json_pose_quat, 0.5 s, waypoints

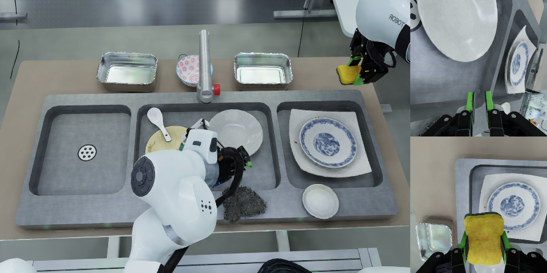R 515 -406 233, 0 0 -100, -100 -7 0, 44. L 327 -121 104, 35 -64 -69, 33 -61 73, 15. Camera -4 4 878, 48 -3 -88, -4 -100 2
{"right": {"position": [0.515, -0.406, 0.233], "rotation": [0.000, 0.733, -0.680, 0.000], "gripper": 0.044}, "left": {"position": [0.327, -0.121, 0.104], "rotation": [0.383, 0.890, 0.226, 0.099], "gripper": 0.015}}

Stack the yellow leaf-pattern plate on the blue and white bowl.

{"right": {"gripper": 0.005}, "left": {"position": [0.336, 0.074, 0.076], "rotation": [0.278, 0.881, 0.368, 0.109], "gripper": 0.016}}
